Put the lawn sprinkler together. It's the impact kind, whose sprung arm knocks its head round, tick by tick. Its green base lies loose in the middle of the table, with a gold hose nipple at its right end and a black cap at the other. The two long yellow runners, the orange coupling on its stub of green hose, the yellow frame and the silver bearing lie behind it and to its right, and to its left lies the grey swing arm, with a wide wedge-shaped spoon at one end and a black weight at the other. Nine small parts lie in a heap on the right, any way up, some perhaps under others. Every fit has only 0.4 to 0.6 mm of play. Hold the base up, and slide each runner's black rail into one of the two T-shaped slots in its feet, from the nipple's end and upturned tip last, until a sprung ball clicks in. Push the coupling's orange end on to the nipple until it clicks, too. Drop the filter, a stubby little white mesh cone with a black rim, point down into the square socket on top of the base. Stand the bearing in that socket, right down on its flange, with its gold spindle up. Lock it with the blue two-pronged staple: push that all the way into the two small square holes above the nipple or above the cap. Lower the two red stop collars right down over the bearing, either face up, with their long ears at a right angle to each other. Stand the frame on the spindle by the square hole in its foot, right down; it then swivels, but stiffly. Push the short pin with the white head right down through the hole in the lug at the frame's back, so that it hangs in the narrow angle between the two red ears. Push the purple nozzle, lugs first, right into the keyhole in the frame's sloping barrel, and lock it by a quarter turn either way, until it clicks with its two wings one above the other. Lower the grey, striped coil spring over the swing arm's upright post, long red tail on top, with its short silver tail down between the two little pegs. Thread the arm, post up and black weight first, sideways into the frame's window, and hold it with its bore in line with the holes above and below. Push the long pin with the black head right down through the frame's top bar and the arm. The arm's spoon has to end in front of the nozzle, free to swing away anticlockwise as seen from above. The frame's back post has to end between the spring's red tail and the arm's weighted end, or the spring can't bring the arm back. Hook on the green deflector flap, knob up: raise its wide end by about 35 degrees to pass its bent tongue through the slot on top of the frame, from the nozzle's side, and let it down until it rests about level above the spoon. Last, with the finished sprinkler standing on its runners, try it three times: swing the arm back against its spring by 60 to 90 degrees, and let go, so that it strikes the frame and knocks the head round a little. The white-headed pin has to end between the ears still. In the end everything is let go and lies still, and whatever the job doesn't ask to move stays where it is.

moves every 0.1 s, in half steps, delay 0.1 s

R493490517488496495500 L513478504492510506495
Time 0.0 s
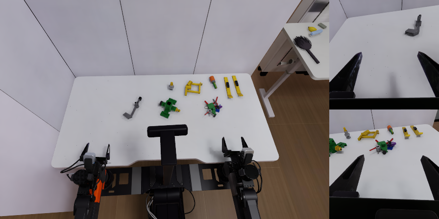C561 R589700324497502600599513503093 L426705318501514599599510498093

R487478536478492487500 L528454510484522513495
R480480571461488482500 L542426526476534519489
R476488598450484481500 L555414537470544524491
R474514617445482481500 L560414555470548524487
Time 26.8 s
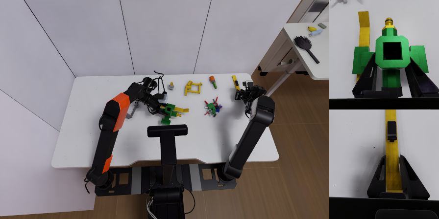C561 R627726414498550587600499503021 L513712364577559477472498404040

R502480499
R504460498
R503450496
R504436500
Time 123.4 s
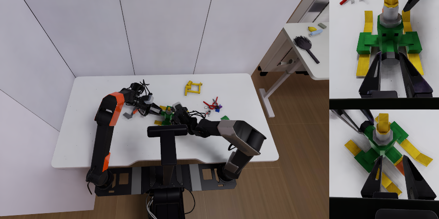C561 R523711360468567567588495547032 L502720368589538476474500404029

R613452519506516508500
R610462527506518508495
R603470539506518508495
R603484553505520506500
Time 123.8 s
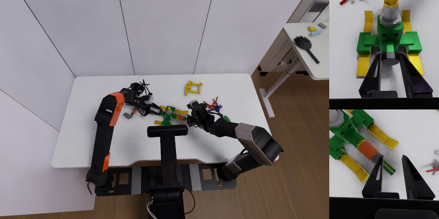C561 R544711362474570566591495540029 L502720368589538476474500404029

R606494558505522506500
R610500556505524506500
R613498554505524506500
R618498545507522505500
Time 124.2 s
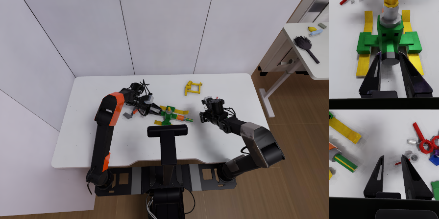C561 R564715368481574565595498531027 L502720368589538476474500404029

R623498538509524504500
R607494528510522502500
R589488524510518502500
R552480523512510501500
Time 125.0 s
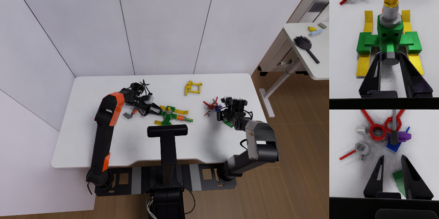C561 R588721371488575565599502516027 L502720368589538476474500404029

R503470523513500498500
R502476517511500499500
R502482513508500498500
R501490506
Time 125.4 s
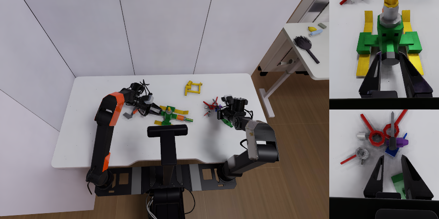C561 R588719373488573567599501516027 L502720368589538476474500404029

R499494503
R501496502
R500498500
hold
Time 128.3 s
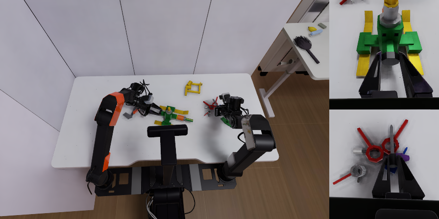C561 R587722380489568572599501515013 L502720368589538476474500404029

R500500500500500500488
R500500500500500500488
R501492502
R501484502
R501470502
R503458501
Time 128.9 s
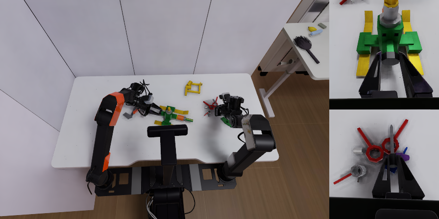C561 R587722380489569571599501515012 L502720368589538476474500404029

R502448504
R502444508509500500490
R501460506509500500490
R501476506506500499490
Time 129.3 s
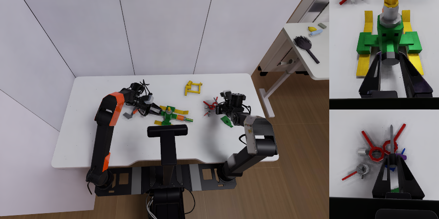C561 R587716380489570571599501515012 L502720368589538476474500404029

R502486504
R502488504
R500488504
R500488504
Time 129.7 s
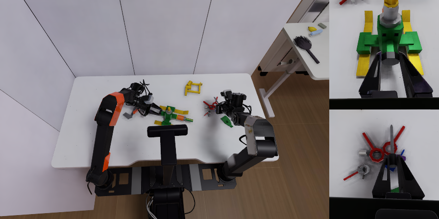C561 R587715380489569571599501515012 L502720368589538476474500404029

R502490504
R501494502
hold
hold
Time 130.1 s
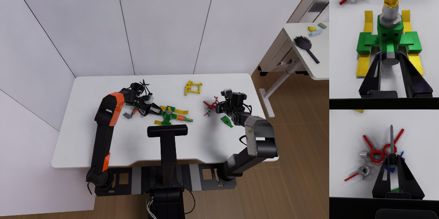C561 R587714380489568572599501515012 L502720368589538476474500404029

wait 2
R517502507499490503490
R533506512498480505490
R568508519504472507490
R590514517508468512490
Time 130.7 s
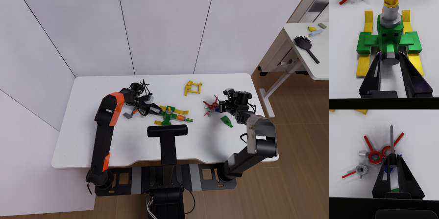C561 R589712382478566571596502528012 L502720368589538476474500404029

R608536510514476513490
R610558500518482513490
R596568487520488512490
R583570478519492515490
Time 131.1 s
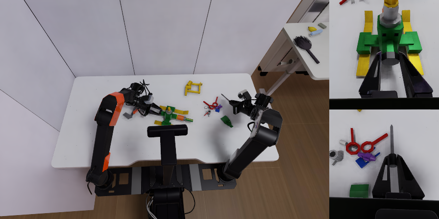C561 R605715384458553573587501549012 L502720368589538476474500404029

R551562481508496512490
R526556489497502508490
R502540495496500505490
R494530496
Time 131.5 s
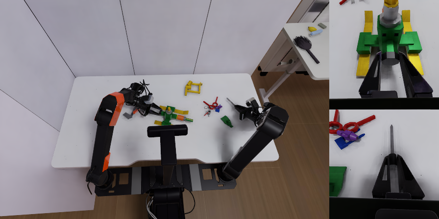C561 R614724382454546576586502551012 L502720368589538476474500404029

R492520497
R494514496
R495508498
R495506498
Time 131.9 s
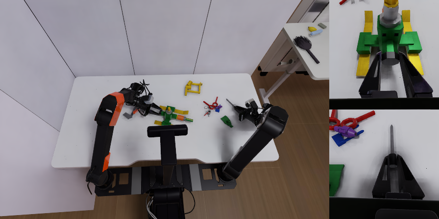C561 R614726381453546576586502551012 L502720368589538476474500404029

R495506498
R495506498
R495506498
R495504498
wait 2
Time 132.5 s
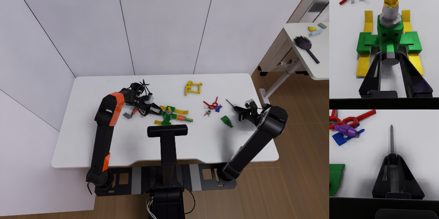C561 R614727381453546575586503552012 L502720368589538476474500404029

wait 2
R500500500500500500514
R500500500500500500512
R500500500500500500509
hold
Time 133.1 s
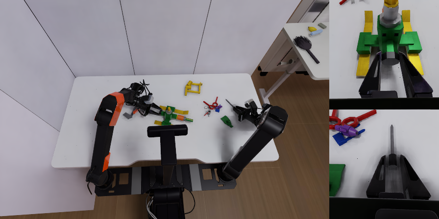C561 R614727381453546575586503552023 L502720368589538476474500404029

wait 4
R509492491
R519484479
R512460485494504496508
R504440495487508493508
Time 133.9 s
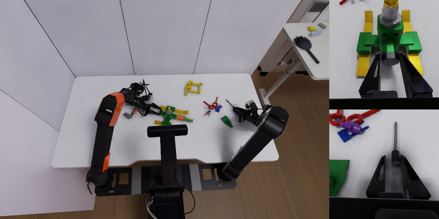C561 R613727378451547573585506553025 L502720368589538476474500404029

R478414509482508487519
R455400517479508486515
R433428514479508481513
R424468505477512478506
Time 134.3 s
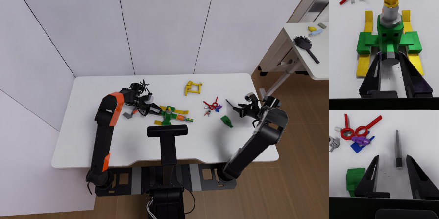C561 R610716379460562567589510544045 L502720368589538476474500404029

R411512494477520476500
R405532490479524472500
R412528487488520477500
R427514488497514481500
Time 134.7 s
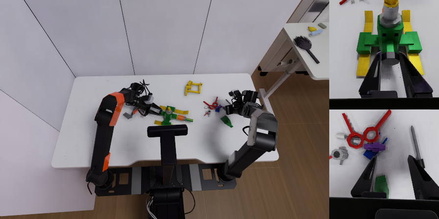C561 R597719378484579559597501524049 L502720368589538476474500404029

R457502491501506488500
R477496494
R496494500
R503496501
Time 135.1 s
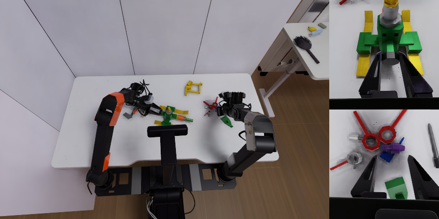C561 R589721377492580559598495521049 L502720368589538476474500404029

R503496501
R503496501
hold
hold
hold
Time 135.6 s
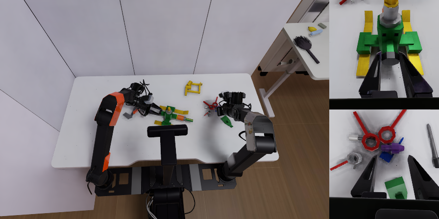C561 R589721377492580559598494520049 L502720368589538476474500404029

hold
R500508509496500502508
R500518518493498504508
R499528525493498504500
R497538524493500504500
R497534517
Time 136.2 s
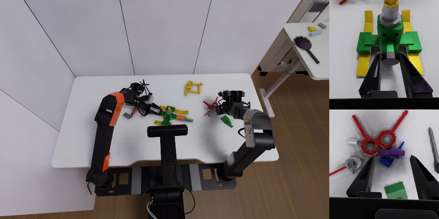C561 R589723380491581558598496521057 L502720368589538476474500404029

R498526514
R498518510
R499514507
R499510503
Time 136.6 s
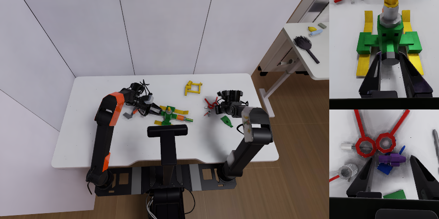C561 R589726382491582557598496520057 L502720368589538476474500404029

R498506501
R498504501
R498504501
R498504501500500500487
